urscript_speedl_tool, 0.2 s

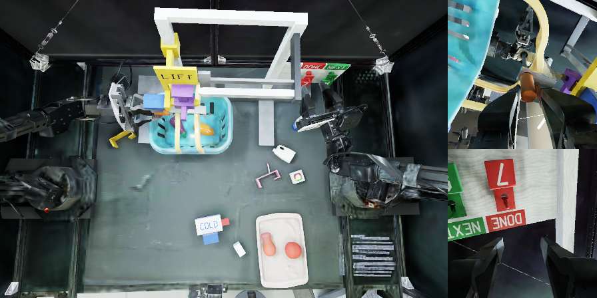R 264 683 256, -27 -1 96, -96 -11 -27, 43. L -154 692 194, 100 1 -1, 2 -92 40, 16. Camera 899, 3 99 14, 100 -3 0

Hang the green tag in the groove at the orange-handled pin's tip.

speedl(in_tool([0.086, -0.196, -0.058, 0.74, 0.28, -0.27]), a=5) # right
rq_move(68) # right
speedl(in_tool([0.000, 0.000, 0.000, 0.00, 0.00, 0.00]), a=5) # left
rq_move(255) # left
